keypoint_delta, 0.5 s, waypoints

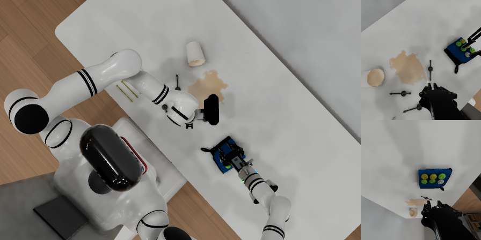R 162 1230 -22, -39 71 58, -83 0 -56, 29. L 36 1265 92, 11 99 1, 1 0 -100, 13. Camera 1321, 0 100 7, 100 0 0

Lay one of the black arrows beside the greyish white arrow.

R500500500496500497504500502 L527539499499499495501499504
